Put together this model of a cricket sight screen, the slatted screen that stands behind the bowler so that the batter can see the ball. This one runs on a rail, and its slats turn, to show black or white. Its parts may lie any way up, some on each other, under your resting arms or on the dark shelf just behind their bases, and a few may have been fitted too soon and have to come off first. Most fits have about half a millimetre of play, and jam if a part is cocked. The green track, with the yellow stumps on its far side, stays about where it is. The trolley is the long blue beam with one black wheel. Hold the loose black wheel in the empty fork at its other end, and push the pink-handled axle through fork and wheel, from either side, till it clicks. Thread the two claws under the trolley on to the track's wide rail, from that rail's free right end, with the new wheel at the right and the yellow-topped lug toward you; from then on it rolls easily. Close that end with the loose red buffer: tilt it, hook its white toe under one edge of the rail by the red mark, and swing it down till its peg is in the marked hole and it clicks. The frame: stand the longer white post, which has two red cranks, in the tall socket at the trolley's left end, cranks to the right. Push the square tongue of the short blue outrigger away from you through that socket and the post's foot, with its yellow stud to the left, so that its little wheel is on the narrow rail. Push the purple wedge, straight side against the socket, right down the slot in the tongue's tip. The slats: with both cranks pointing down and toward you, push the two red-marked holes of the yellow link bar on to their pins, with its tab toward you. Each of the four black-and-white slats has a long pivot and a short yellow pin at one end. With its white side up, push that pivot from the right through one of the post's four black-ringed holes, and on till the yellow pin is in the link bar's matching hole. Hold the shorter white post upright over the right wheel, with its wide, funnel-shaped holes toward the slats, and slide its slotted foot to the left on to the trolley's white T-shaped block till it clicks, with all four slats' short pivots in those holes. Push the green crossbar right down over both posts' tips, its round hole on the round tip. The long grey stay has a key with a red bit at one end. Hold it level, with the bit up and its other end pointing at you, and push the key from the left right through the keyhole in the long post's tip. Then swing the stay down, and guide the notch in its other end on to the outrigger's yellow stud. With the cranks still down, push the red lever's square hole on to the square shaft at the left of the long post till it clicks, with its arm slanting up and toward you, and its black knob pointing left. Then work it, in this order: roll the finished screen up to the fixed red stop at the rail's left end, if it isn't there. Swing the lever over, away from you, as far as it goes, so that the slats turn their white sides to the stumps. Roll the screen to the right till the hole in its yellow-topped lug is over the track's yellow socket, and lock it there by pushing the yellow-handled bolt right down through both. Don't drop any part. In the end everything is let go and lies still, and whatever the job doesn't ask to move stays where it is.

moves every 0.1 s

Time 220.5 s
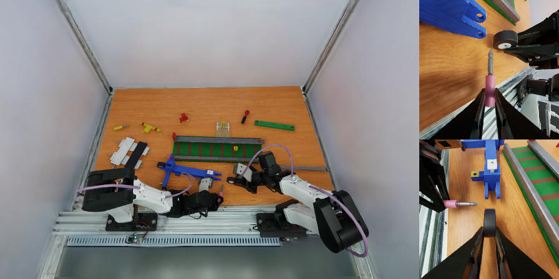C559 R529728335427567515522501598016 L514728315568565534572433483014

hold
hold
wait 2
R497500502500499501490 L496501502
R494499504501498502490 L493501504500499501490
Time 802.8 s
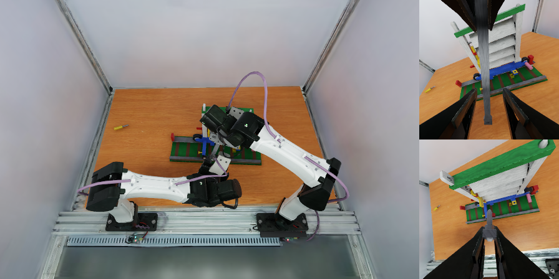C559 R513668357490582557594527478014 L507687343511534593593530478043

L497503514
L496503513
L496502511
L495503510
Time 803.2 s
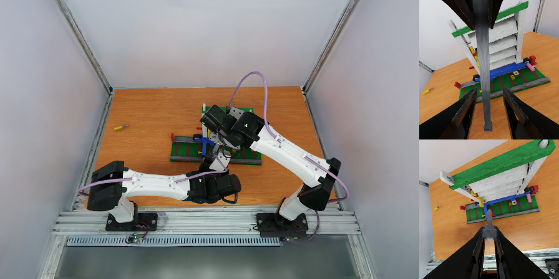C559 R513668357490582557594527478014 L507687346511534593593530478043

L494503510500500500500
L493504511
L494502509
L494502506
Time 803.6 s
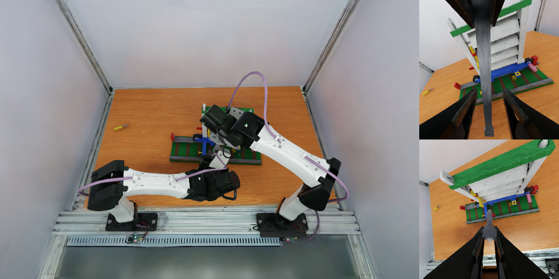C559 R513668357490582557594526478014 L507688348510534593593531478043

L495501503
L494501503
L494501503
L494501503
